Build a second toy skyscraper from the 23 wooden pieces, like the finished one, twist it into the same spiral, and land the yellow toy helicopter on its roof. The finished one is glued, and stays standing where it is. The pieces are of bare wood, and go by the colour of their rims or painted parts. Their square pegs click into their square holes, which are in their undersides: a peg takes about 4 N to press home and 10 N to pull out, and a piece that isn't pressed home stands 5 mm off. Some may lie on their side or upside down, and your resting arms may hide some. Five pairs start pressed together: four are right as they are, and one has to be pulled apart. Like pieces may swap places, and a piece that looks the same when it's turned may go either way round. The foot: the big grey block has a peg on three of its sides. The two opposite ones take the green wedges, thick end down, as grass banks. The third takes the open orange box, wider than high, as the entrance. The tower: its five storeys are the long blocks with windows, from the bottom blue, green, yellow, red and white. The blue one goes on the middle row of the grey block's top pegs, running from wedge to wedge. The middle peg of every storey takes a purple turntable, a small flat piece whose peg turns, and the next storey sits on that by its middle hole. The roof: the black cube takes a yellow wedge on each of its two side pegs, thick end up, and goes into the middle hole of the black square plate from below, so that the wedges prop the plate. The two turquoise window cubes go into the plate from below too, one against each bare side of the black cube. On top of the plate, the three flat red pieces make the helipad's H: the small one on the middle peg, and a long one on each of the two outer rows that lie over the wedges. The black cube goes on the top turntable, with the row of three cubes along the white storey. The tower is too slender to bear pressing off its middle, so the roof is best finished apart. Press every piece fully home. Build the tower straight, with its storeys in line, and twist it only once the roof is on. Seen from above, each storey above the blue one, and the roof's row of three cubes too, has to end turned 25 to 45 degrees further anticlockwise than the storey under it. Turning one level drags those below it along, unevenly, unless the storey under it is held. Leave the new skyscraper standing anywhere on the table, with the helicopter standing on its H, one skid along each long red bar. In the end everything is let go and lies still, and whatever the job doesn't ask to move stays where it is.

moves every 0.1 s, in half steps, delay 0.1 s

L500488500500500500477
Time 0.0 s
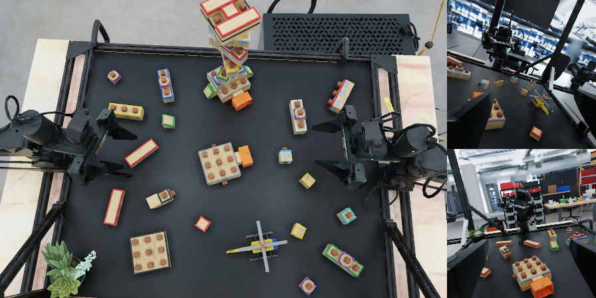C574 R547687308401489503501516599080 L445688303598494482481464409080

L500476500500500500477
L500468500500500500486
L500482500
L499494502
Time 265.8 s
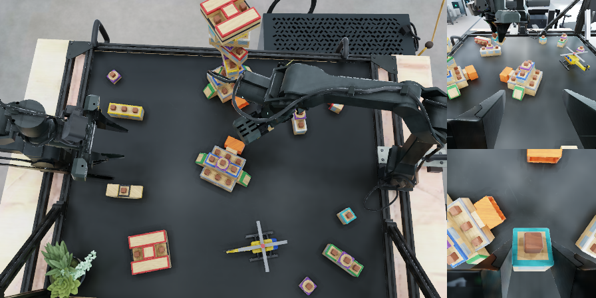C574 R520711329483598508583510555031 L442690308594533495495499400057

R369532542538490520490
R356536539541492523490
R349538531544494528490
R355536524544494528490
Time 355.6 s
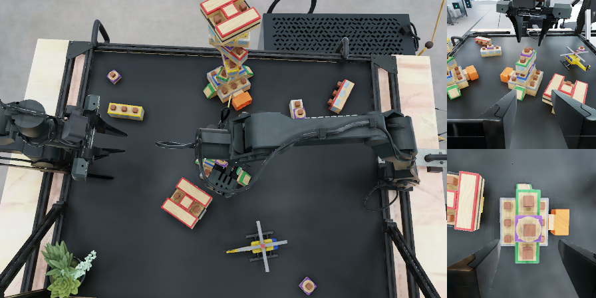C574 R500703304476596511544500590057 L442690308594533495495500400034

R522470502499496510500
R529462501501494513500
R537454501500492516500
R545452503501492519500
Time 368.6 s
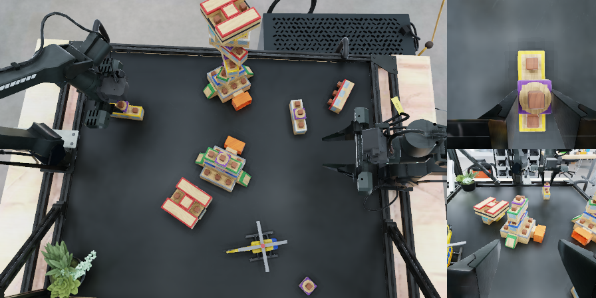C574 R553691305406533505506502600057 L426727347534594496488500401030

L500506500
L500506500
L501506498
L501506498
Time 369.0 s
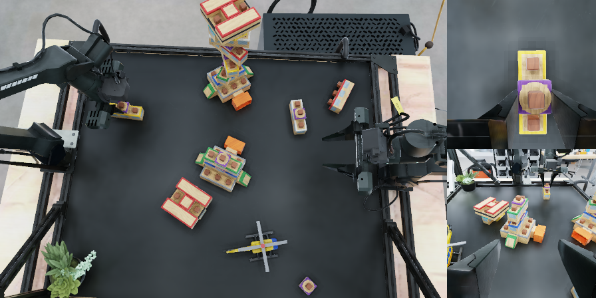C574 R553691305406533505506502600057 L426729347534594496488500401030

L500508500
L500508500
L500508500
L500506500
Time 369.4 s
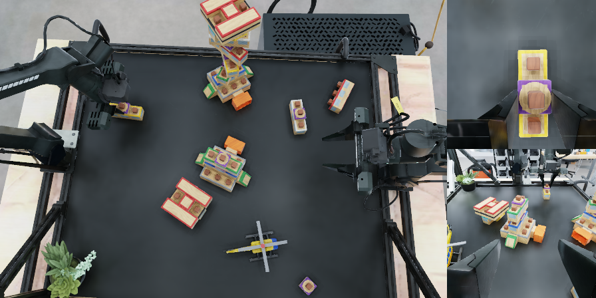C574 R553691305406533505506502600057 L426730347534594496488500401030

hold
hold
hold
L500504500
L500508500
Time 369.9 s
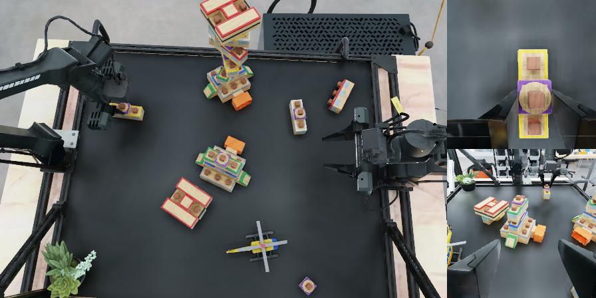C574 R553691305406533505506502600057 L426730347534594496488500401030

L500510500
L500508500
L499508498
L498508499
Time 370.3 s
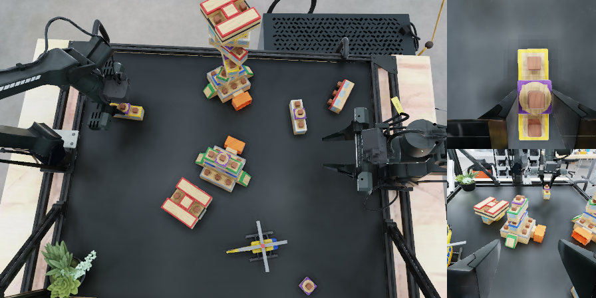C574 R553691305406533505506502600057 L426731347535594496488500401031

L500504500
L501500498
L500496500
hold
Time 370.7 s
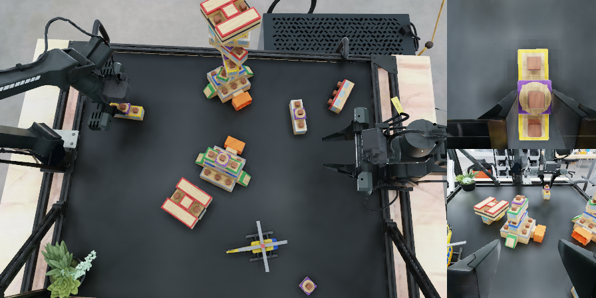C574 R553691305406533505506502600057 L426731347535594496488500401031

hold
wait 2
L498502499499500502527
L498502499499500502527
L500500500500500500524
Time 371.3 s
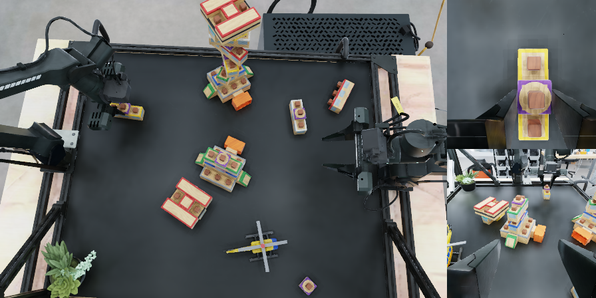C574 R553691305406533505506502600057 L426731347534594495488500401042

L500500500500498500506
hold
hold
hold
